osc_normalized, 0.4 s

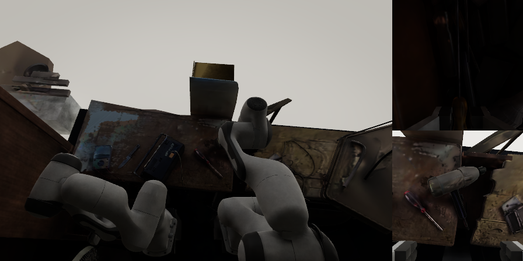R 326 -206 312, 0 -1 -100, -2 -100 1, 78. L -14 508 -105, -22 1 -98, 94 -28 -21, 16. Camera -110 12 1247, 45 -1 -89, -1 -100 0

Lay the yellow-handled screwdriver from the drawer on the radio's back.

[0.000, 0.000, 0.000, 0.000, 0.000, 0.000, -1.00, 0.003, 0.050, -0.025, 0.013, -0.020, 0.009, 0.57]
